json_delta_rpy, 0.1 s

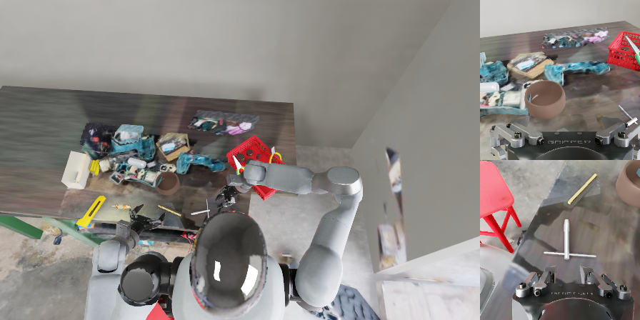R 383 91 65, -16 55 -82, 96 28 0, 35. L 306 343 170, 80 -19 -56, -25 -97 -2, 102. Camera -96 -12 1297, 51 1 -86, 6 -100 3

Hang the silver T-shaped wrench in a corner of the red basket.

{"right": {"position": {"x": -5.3, "y": 14.7, "z": -5.0}, "grip": 0.33}}
